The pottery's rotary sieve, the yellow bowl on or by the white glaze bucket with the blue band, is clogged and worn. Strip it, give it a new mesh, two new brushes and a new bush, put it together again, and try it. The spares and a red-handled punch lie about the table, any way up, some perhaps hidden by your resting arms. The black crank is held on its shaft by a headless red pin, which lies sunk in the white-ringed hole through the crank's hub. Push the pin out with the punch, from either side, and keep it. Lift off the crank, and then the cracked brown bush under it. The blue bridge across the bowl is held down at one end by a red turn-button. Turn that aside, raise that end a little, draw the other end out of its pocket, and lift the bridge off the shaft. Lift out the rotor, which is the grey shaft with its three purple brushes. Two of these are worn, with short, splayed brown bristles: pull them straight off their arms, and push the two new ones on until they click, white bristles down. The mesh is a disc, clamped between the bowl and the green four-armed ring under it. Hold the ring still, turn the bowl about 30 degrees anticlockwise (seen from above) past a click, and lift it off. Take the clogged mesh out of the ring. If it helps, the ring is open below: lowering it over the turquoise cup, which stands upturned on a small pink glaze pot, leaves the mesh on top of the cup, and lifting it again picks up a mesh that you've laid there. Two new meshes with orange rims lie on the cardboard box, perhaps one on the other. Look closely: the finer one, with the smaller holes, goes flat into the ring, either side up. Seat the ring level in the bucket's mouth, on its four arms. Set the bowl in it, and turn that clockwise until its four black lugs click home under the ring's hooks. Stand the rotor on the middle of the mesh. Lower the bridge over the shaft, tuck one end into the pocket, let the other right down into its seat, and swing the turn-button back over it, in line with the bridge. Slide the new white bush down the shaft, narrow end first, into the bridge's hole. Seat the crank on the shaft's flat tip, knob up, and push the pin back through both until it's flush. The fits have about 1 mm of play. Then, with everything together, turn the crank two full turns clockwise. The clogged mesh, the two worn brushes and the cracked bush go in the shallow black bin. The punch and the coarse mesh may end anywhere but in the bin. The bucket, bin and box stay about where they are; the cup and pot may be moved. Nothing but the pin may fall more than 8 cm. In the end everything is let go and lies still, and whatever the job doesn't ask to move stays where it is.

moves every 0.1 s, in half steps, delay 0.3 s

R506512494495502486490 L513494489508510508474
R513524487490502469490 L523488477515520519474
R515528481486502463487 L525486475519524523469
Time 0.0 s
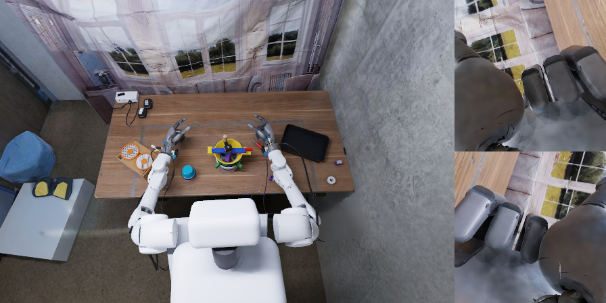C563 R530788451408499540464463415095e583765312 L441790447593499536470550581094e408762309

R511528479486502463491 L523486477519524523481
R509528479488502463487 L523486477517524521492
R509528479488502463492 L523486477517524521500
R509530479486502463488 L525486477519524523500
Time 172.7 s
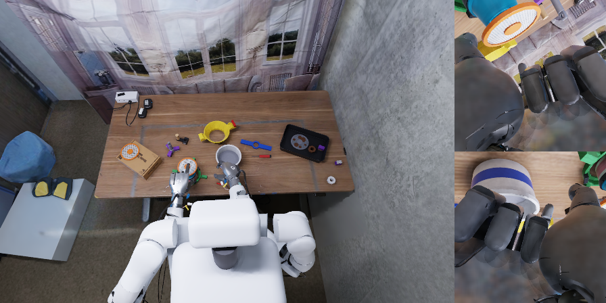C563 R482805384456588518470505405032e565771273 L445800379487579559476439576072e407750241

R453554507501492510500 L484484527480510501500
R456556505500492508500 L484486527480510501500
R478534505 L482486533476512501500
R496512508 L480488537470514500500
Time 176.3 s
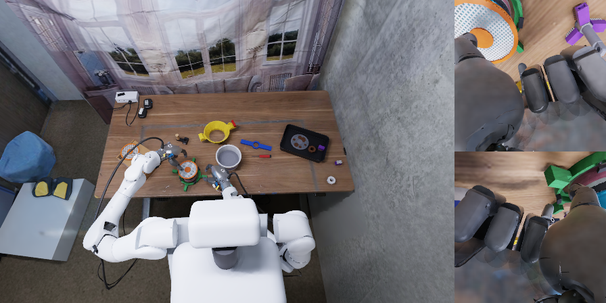C563 R467819385445582513479502402032e561772277 L435800394500599483505517598072e380740287

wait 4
R496514502500498502500 L500480502
R492528504 L500458506
R492536504 L497440514
R490532501498498502500 L497436516
R490526501 L497438514
R494524502 L497438514
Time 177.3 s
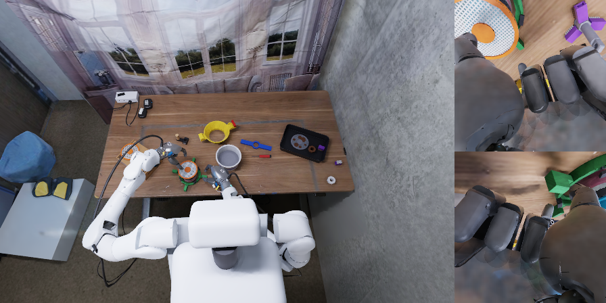C563 R466822385444582513480502402032e560772277 L435795394500598482505518598072e379739288

R496514500500500500466 L497460510
R498506498500500500466 L498482508
R498500498500500500491
R496500498498500500491
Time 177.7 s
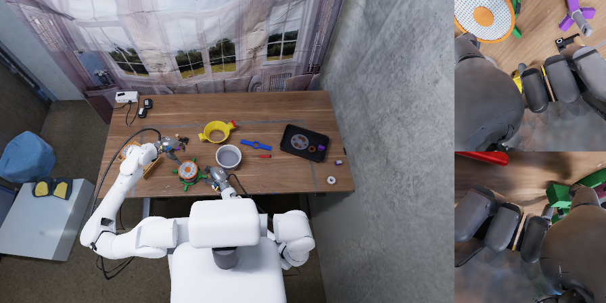C563 R464827386443581512481501402022e559773279 L435785396500598482505518598072e378737290

R496500498498500500491
hold
hold
hold
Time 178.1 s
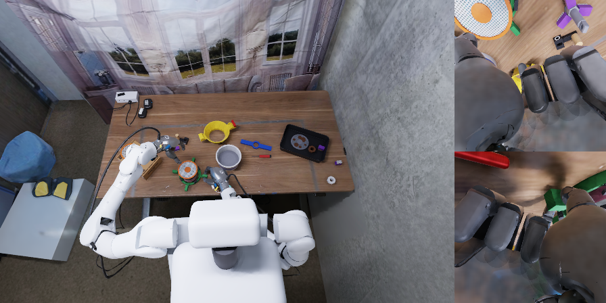C563 R464828386443582512480501402013e559773279 L435784396500599483505517598072e378737291

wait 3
R498492498
R496484496
R494472498
R496464498
R498462498
R498466500
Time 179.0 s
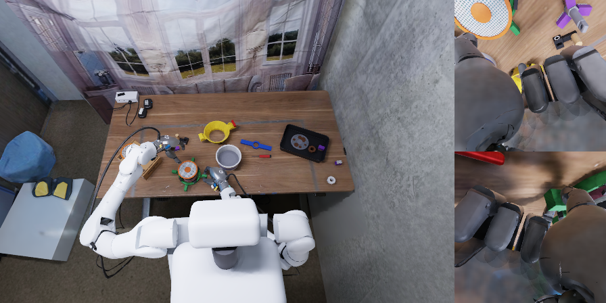C563 R464826385444582511481500402013e558773279 L435783396500599483505517598072e378737291

R500474498
R500484500
R502488500
R502488498
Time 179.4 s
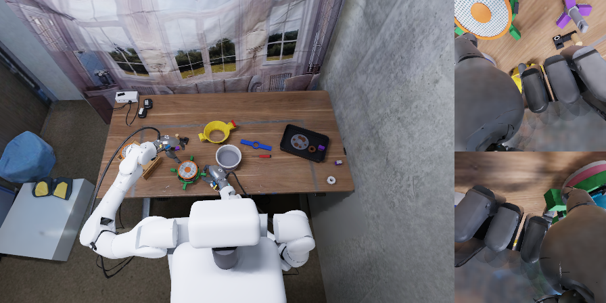C563 R463819385443582511481500402013e558772278 L435783396500599483505517598072e378737291

R502484500
R500484498
R500484500
R500488500
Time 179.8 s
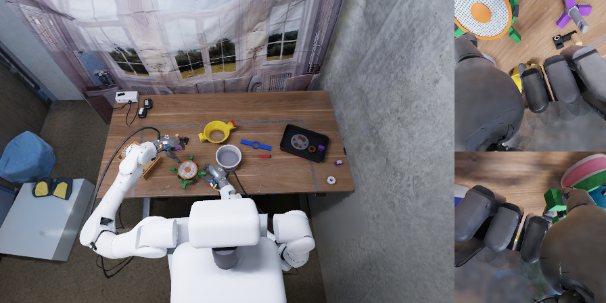C563 R463817385443582511481500402013e559772278 L435783396500599483505517598072e378737291

R502494500
hold
hold
hold
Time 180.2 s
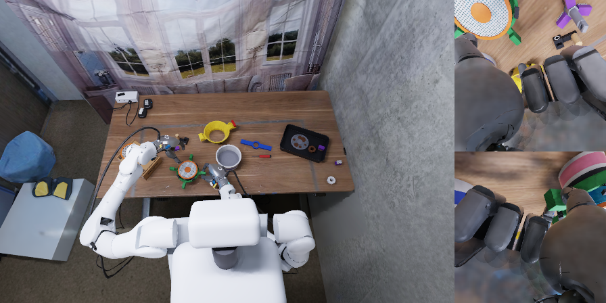C563 R463814385443582511481500402013e559772278 L435783396500599483505517598072e378737291

R506494498
R508486498504500500491
R506482500
R504484500
R502484500
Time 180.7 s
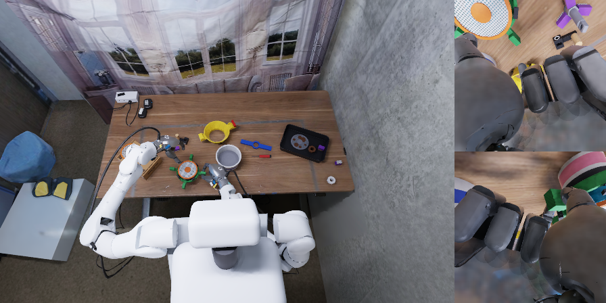C563 R463814385443582512481500402013e559772277 L435783396500599483505517598072e378737291

R500484500
R500484500
R498482500
R500478500
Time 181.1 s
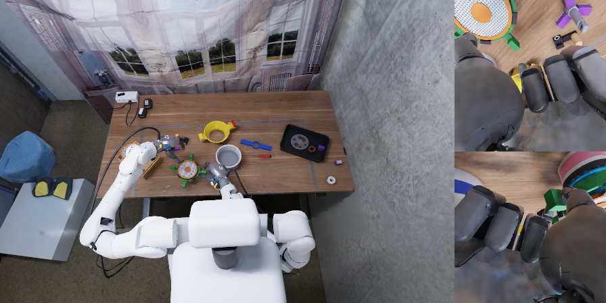C563 R464810385443581513481502402013e560772277 L435783396500599483505517598072e378737291

R498474500
R498462502
R498452502
R498462504
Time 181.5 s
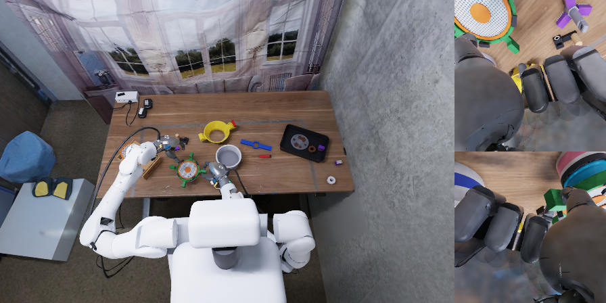C563 R464807384443582512481501402013e560772277 L435783396500599483505517598072e378737291

R498480504
R498496502
R498496502
R498496502
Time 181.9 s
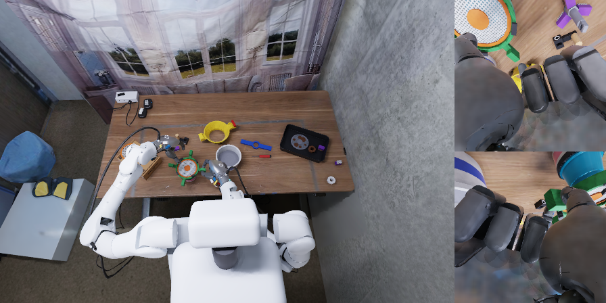C563 R464801384443582512481502402013e559772277 L435783396500599483505517598072e378737291

R500496504
R500496504
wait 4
R522498505500506500491 L510506527504492494488
R545496511500514500491 L523514553509482488488
R559498514498518500491 L532520562507478486495
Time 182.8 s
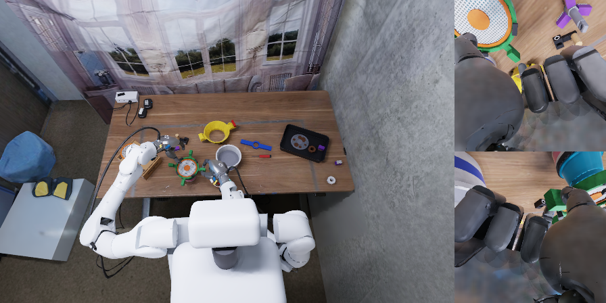C563 R464801385443581513481502402013e559772277 L435783396500599483505517598072e378737291

R560502510498516500491 L537520560507480484500
R559502512500516500491 L536518564509480484500
R560504510500516500491 L532520562507480484500
R558506509498516500491 L534524562507480484500
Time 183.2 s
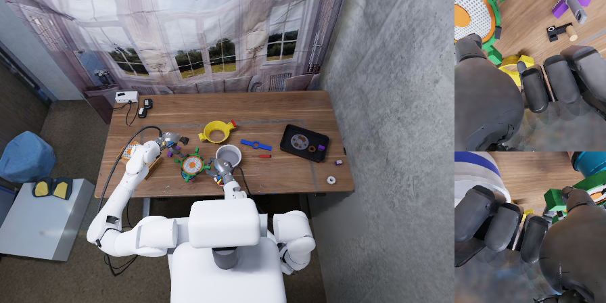C563 R472799387444581517472502404013e560772274 L438785406508599489494511599062e382743294

R558506509498516500491 L534526564507480484500
R557506511498518500491 L536530562507480484500
R536506504498510500491 L526520536505488490500
R536506504500510500491 L524528531503490490500
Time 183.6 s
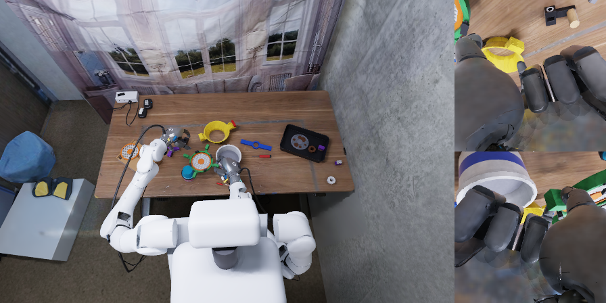C563 R483799390446581524462502408013e561771270 L444789420518598498480506598062e389751299

R544506509500512500491 L521536547507486490500
R556508509500516500491 L527548554507482488500
R538506506498510500491 L524536533503488490500
R538508504498510500491 L522540529501490490500
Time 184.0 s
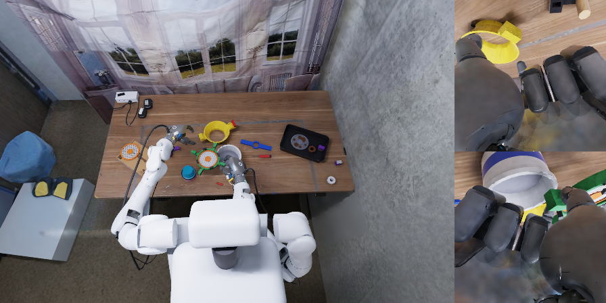C563 R491799392448581528454501411013e561770268 L448793429525597506471502596062e396756303

R544506509500514500491 L520548541505486490500
R553508511500516500491 L523560543505484490500
R538508504498510500491e504498496 L522546527500490492500
R540508504498510500491 L511524511
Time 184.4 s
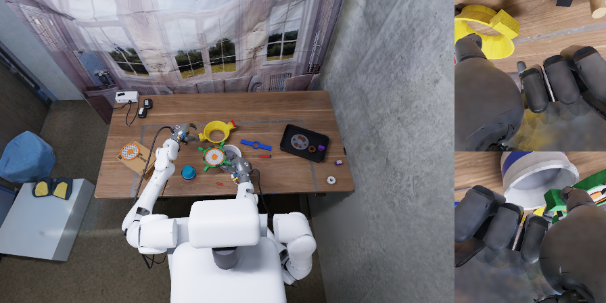C563 R500800394450581532447501415013e561769266 L452799438531594513462500592062e404761306

R540506508500512500491 L502506502
R542506508500512500491
R534508504498510500491
R526508502498508500491
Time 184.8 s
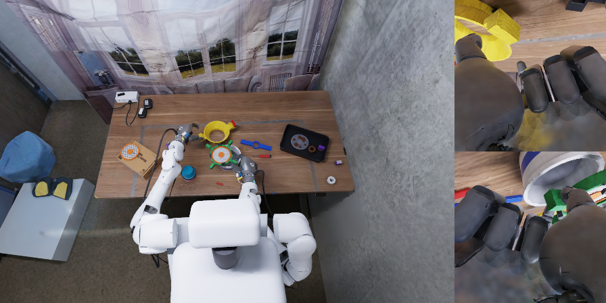C563 R508801396453580536440501420013e561769265 L455806443534593516457501590062e410764309

R516512501
R510518499
R506522496
R506522496
